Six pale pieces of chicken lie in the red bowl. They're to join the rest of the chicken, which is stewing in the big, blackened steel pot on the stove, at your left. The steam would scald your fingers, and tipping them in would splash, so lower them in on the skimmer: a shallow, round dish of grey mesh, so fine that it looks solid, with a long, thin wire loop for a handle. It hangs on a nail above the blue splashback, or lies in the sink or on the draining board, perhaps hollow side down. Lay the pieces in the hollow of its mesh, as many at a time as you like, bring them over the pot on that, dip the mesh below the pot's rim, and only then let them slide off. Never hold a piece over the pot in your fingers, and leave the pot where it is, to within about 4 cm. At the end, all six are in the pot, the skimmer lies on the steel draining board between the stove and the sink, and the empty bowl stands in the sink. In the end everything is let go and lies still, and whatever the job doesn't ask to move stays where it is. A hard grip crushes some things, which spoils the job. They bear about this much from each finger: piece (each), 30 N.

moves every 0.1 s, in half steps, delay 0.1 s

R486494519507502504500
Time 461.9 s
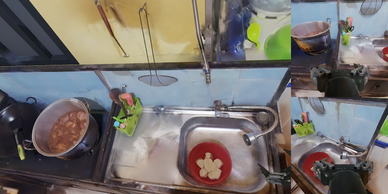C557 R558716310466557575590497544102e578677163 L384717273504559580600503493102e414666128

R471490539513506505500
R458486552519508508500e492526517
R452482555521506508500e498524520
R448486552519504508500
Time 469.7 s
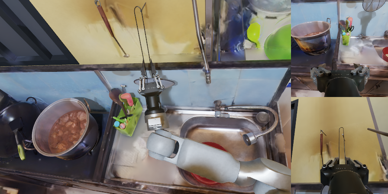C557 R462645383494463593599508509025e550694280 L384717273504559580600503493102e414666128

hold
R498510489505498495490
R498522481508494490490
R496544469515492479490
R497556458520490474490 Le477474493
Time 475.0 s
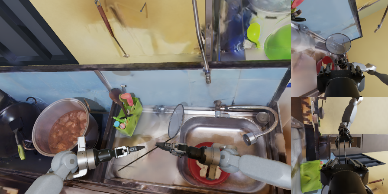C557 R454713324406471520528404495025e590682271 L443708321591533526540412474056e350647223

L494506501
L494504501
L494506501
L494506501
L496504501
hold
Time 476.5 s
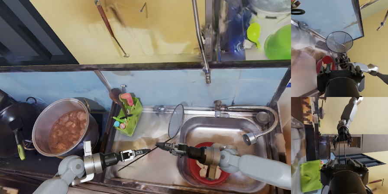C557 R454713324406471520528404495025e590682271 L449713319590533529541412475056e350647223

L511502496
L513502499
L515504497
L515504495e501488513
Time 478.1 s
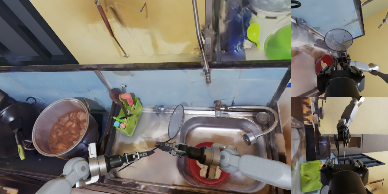C557 R455713324406471520528404494046e591681271 L452714317590534528541412475026e350643226

R562526487499500494500 Le500486510
R565532483501498488500 Le501484513
R561528482502498488500
R544524487507496479500
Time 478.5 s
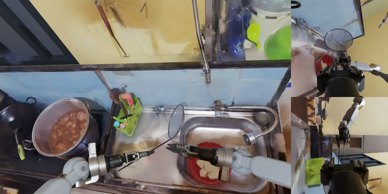C557 R467717322405475519524403493049e598677268 L452714318590533528540412475026e350642227

R529524488509494467500
R526514493511492466500
R524512493511492466500e537456487
R522516490509492465500e534460485 Le501484513
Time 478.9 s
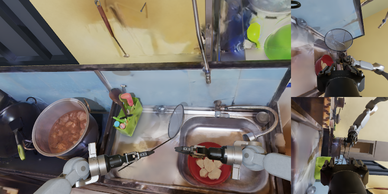C557 R473723320401496514502401488049e605668267 L452714318590533528540412475026e350641228

R524512493511492468500 Le501482515
R522512492511492466505 L495508495504504509490
R524512495511494466505 L491514492507506514490
R522512490511492466507 L484516486512508523490
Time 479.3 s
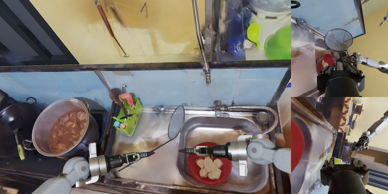C557 R479728319403521510477405480051e611660264 L452715317589536527543414473026e350639228

R523516488511492466505 L481522482514508530490
R521512490511492466507 L482522478516510532490
R521514490509492465505 L485522476516512532490
R520512492511490468505 L483522476516512532490
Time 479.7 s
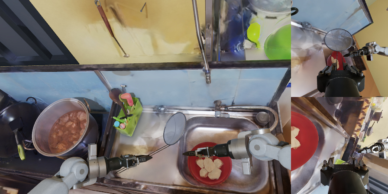C557 R484733317411545508455416471059e615653263 L448721314581553526559429461026e348636225

R522514490511490466500 L483522476516512532490
R524516491511492466500 L485522474514510530490
R521512490511492466500 L485522474514510530490
R521514490511492466500 L485524472514512532490
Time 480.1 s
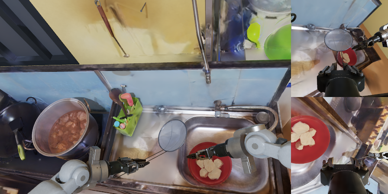C557 R490737316425566507437433462062e615650264 L443726311568568528570451449026e347633222

R519512490511492468500 L487524473516512532490
R519514488509490467500 L488524471516512532490
R519514490509490465500 L486524468514512530490
R516514491511492466500 L488522471514512530490
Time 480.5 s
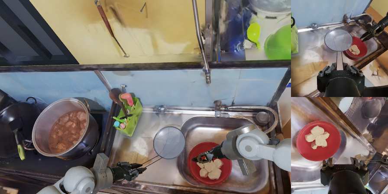C557 R496741315444583510424454454062e614649268 L438731307552579532575476438026e347632220

R515514489511492468500 L486526470512512531490e500484508
R517516487509490467500 L493520474509510524490e501482513
R519516490509490465500 L497516477506508518490
R519516490511490466500e461496551 L499510484502504509490
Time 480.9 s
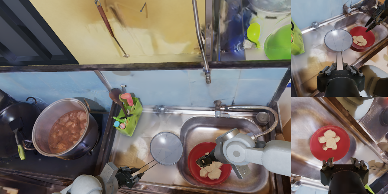C557 R502745314467593514417479448062e609651274 L435735303537585537573498432026e347630220

R519516488511490466500e457492556 L504504489
R518530494508492471500 L503502495
R509540498507494479500 L501502494e502480511
R512542502506496483500 L501502494e501478513
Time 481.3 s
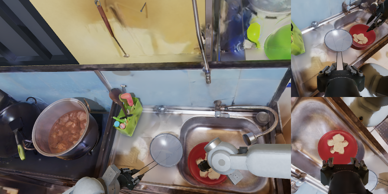C557 R506750313487597520418501442062e601651283 L435736302536586537573500431026e347630221

R509532498502498488500e474496525 L499502494
R506526499e483488523 L501502496
R505520505
R505520505
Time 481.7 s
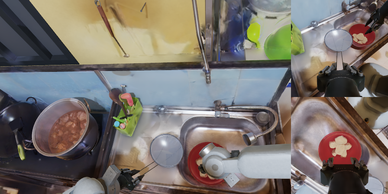C557 R507756313493597521419507442062e596652287 L435736302536586537572500431026e347628222

R503516503 Le503478513
R502516500e489488514 Le503476515
R502514500e488484518
R503512505
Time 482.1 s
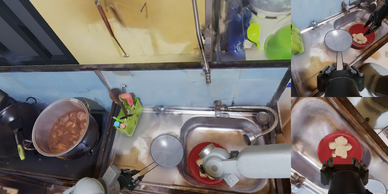C557 R507759313493597521419507442062e595652289 L435736302536586537572499431026e348625224

R503512505
R503508503
R502506500 Le504482511
R502504498e494490509 Le504482511
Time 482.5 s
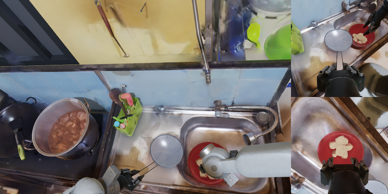C557 R507760314493597522419507442062e594651290 L435736302536586537572499431026e348625224

R502504498e494490509
hold
hold
hold
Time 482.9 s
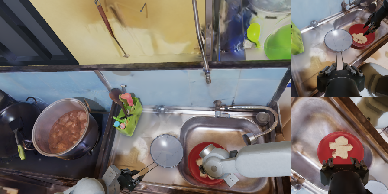C557 R507761314493597522419507442062e594650291 L435736302536586537572499431026e348624225

hold
hold
hold
hold
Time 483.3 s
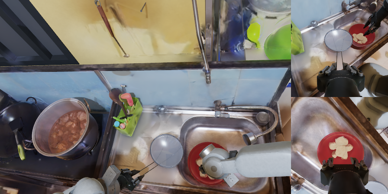C557 R507761313493597521419507442062e594650291 L435736302536586537572499431026e348623225

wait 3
R502510500498506502500
R504522501495514503500
R508538500495526505500
R511548498494532507500
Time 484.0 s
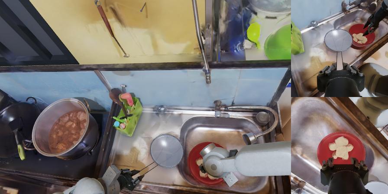C557 R508764314493598521415505448062e593651290 L435736302536586537572499431026e348623225

R510562500493526505500
R505570505495520505500
R500564508497510503494
R501558506498502500494
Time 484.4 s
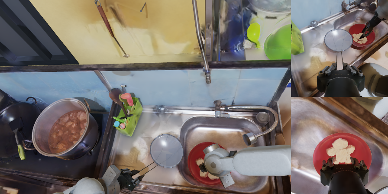C557 R509776315492598518407500463062e592657289 L435736302536586537572499431026e348623225

R502532502498500498487
R503512497500502498487
R500502498500500500487e504508493
R499502494498500502487
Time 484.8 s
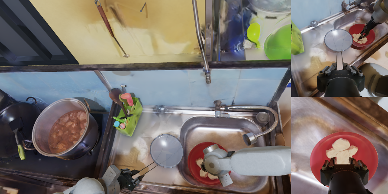C557 R509781316493598519407500463047e590659290 L435736302536586537572499431026e348623225

R501500496500500502487
R500500498500500500487
R502480492500500500487
R500462490500500500487
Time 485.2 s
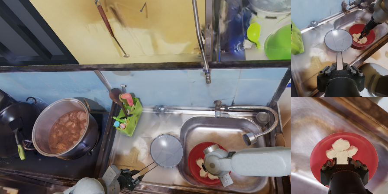C557 R509781316493598518407500464036e591659289 L435736302536586537572499431026e348623225

R498428491500500500487
R495406493500498502494
R483396503502498502494
R477396512502500502494
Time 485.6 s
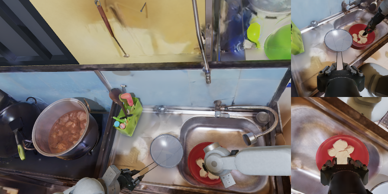C557 R510767313494598517407500464036e594655288 L435736302536586537572499431026e348623225

R463398521503498503504e501482506
R463402529e494486511
R465424521
R472442519
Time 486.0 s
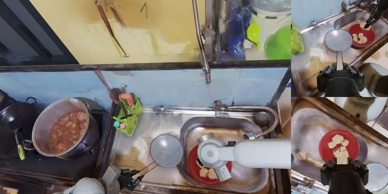C557 R504748316494598517407500464036e594650290 L435736302536586537572499431026e348623225

R486470509
R492486507
R498496502
R498496502
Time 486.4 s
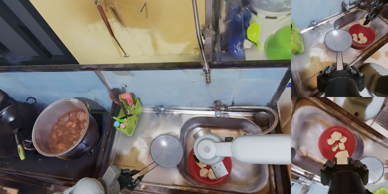C557 R502743317493598518407500463036e593648292 L435736302536586537572499431026e348623225

R498496502
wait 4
R480494506
R461488512
R441484520
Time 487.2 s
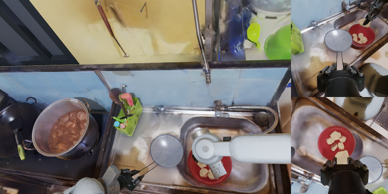C557 R499742318493598518407500463036e591648293 L435736302536586537572499431026e348623225

R435482525
R436484523e438482542
R433488525e434478541
R433494527
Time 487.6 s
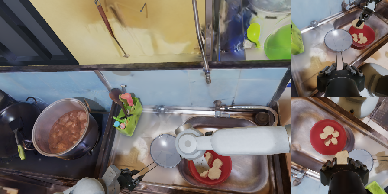C557 R486739321492598518407500463036e579648300 L435736302536586537572499431026e348623225

R435496525
R436500523
R431502524e427482527
R434504523e429476526
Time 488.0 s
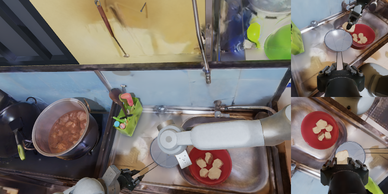C557 R473738325492598518407500463036e566647306 L435736302536586537572499431026e348623225

R448524526
R455550519
R478542508
R494544501
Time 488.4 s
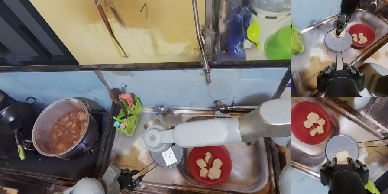C557 R462743329492598519407500463036e554647309 L435736302536586537572499431026e348623225

R499554504e488516498
R503564497e489522496
R506558499
R504534499498502500518
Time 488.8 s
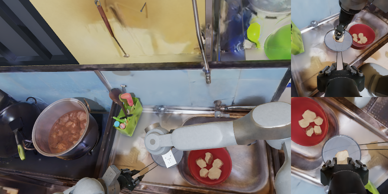C557 R461752329492598519407500463036e552650309 L435736302536586537572499431026e348623225

R505514497498502500518
R500502500500500500513
hold
R503478495
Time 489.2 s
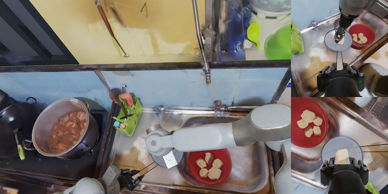C557 R461755329493598518407500463052e552651308 L435736302536586537572499431026e348623225

R504456491
R522424492
R541408490
R544422495
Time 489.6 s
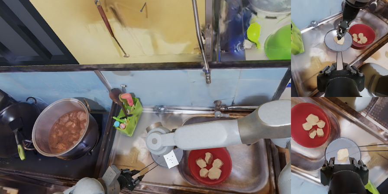C557 R465745327493598518407500463052e556647309 L435736302536586537572499431026e348623225

R536442495
R521472496
R506490499e505480503
Re497484503
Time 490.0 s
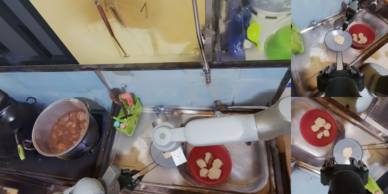C557 R471735327493598518407500463052e564641308 L435736302536586537572499431026e348623225

hold
hold
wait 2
R517514495500506500500
R537526491500512500500
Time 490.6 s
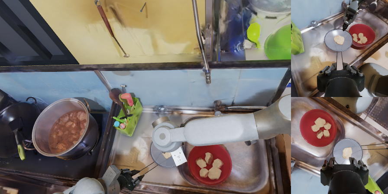C557 R471735327493598519407500464052e564639308 L435736302536586537572499431026e348623225

R556538487498516500500
R562542487498518500500e542504486
R564542487498518500500e540502484
R564540489500516498500
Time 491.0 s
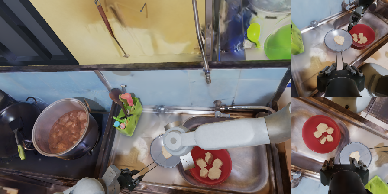C557 R481742325494598519403499475052e571641306 L435736302536586537572499431026e348623225

R564540489500516498500
R563544483498516500500
R562544487498518500500
R562546487498520500500
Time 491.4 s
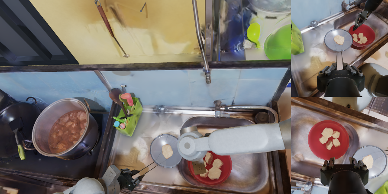C557 R494750323497598520401500487052e579643302 L435736302536586537572499431026e348623225

R562548489500520500500
R553552491500520500500
R538552494498518500500
R531546500498514498500
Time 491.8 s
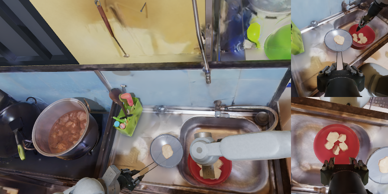C557 R504759321499598520400499501052e585647298 L435736302536586537572499431026e348623225

R528538504500512498500
R522530503500510500500
R514526501500508500500
R509522504500508498500
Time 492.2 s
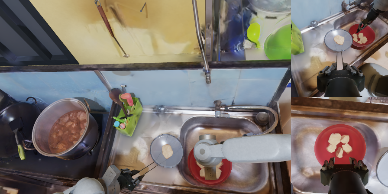C557 R508766321501598520400499508052e586650296 L435736302536586537572499431026e348623225

R505520503498506498500
R503518505498504500500
R505516505500504500500
R503514505500506500500
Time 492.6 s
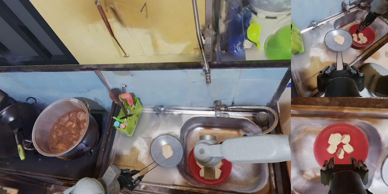C557 R508769322502598519401500512052e585652296 L435736302536586537572499431026e348623225

R501514504
R501512504
R503506503e501512494
R503502503
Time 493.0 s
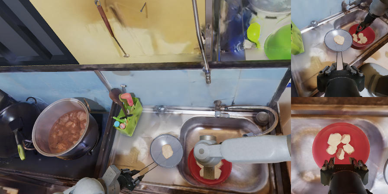C557 R508771322502598519401499514052e584653296 L435736302536586537572499431026e348623225

R504502501
hold
R503502503
hold
hold
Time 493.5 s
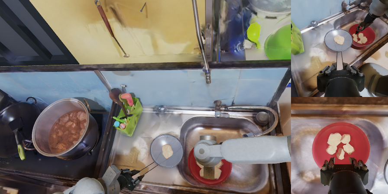C557 R508771322502598519401499514052e584654295 L435736302536586537572499431026e348623225

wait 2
R502518502
R503536505
R503556507
R502566509
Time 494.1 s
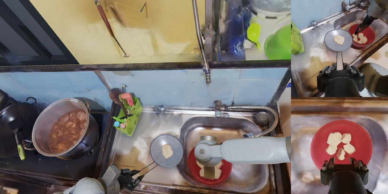C557 R509776324502598519401499514052e583656295 L435736302536586537572499431026e348623225

R505562507500502498494
R505552507500502498494
R501528504500500500487
R502508500500500500487e501512494
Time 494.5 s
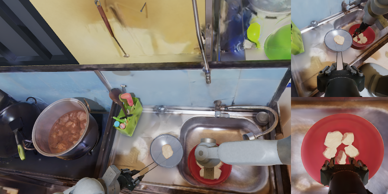C557 R509787325503598519401500515046e580661295 L435736302536586537572499431026e348623225

R500500500500500500487e503508495
R498500498498500500487
R497498497500500500487
R496498499500500500487
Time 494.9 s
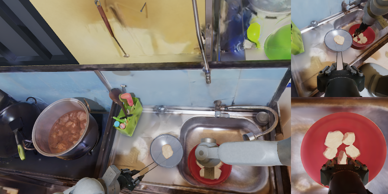C557 R510787325503598519401500515030e580662294 L435736302536586537572499431026e348623225

R496476491500498500487
R497454485500500500487
R492420480500500502487
R486398479500500502494
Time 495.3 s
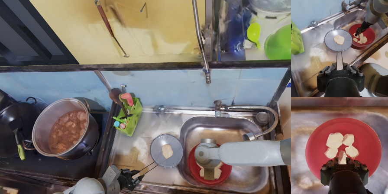C557 R510781323504598519401501515026e582660295 L435736302536586537572499431026e348623225

R477384495502498502494
R472384508502498502494e515466505
R469386522502500502504e506466509
R468388526
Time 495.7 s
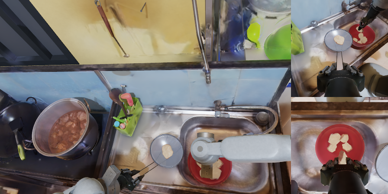C557 R507760322504598518401501515026e586652295 L435736302536586537572499431026e348623225

R474408527
R477428522
R488464508
R493486505e494482507
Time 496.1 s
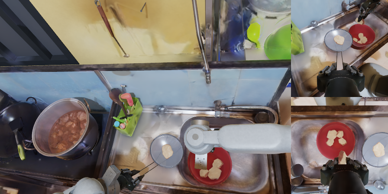C557 R503744326503598519401500515026e585646298 L435736302536586537572499431026e348623225

Re497486505
hold
hold
hold
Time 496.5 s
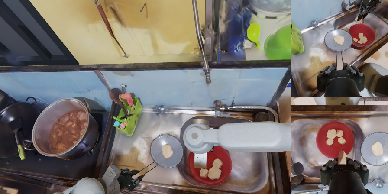C557 R502743326503598519401500515026e584644299 L435736302536586537572499431026e348623225

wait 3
R480490506500492500500
R463484511500486500500
R445480519502480500500
R438480524502478500500e446470534
R438482522502480500500e446464532
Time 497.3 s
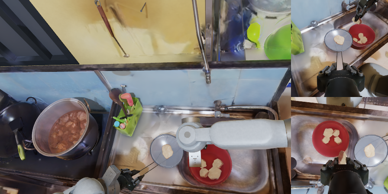C557 R493740327500598519400499503026e579643302 L435736302536586537572499431026e348623225

R443488527502478498500
R438496524500476498500
R440498522500478498500
R444518521500482500500
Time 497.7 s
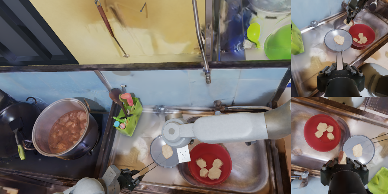C557 R480738331497598519401500486026e568639307 L435736302536586537572499431026e348623225

R446538521500482500500e446502515
R471534512500490498500e461498510
R494540509
R500550510502498500500
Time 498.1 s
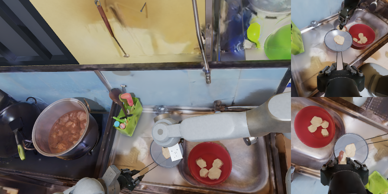C557 R471743334495598519403500476026e559640310 L435736302536586537572499431026e348623225

R504562499
R505556497
R504532499498502498518
R504512501498502498518
